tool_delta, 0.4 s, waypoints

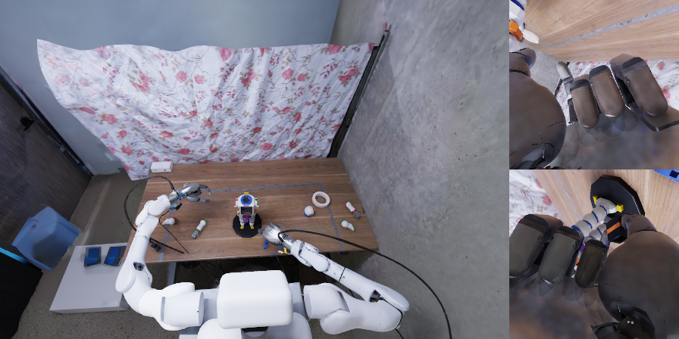R 68 1157 519, -14 86 50, 61 47 -64, 19, tips -43 -141 234, -44 -172 239, -20 -140 138, -1 -142 133, 16 -149 128. L -246 1037 678, 67 73 -12, 6 10 99, 29, tips -85 143 213, -84 184 218, -43 152 124, -25 150 119, -8 162 111. Camera 1284, 1 76 65, 100 -1 0

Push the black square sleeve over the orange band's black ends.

R461445490492528458481t500500500 L500500500500500500502t500500500i500499500m500500500
